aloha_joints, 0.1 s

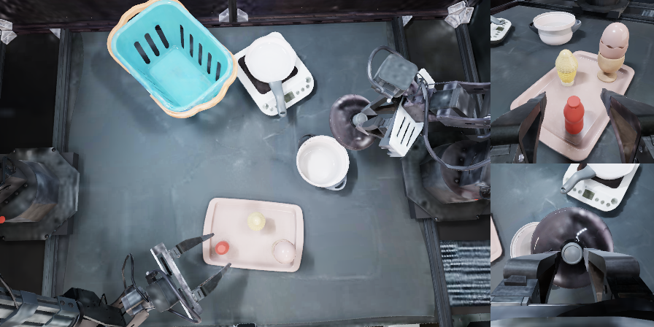R joints -23 -42 56 -3 43 13, 99 -241 164, 24 48 -85, 85 -52 -5, 25. L joints -48 29 32 -86 -73 29, -141 56 77, 49 -84 -22, -87 -50 1, 61. Camera -94 4 739, 20 -2 -98, -4 -100 1
[-0.830, 0.503, 0.563, -1.503, -1.283, 0.512, 0.94, -0.395, -0.737, 0.970, -0.055, 0.758, 0.219, 0.39]

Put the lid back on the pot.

[-0.830, 0.503, 0.563, -1.503, -1.283, 0.512, 0.96, -0.173, -0.486, 0.788, -0.063, 0.857, 0.249, 0.23]
